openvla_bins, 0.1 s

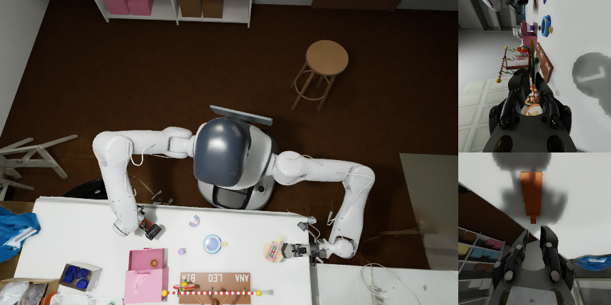R -445 325 1239, -18 21 96, -63 73 -28, 24. L 242 437 1127, -98 12 16, 18 26 95, 6. Camera 1340, 0 -32 -95

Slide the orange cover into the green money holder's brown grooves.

128 128 128 128 128 128 52 128 128 128 128 128 128 0
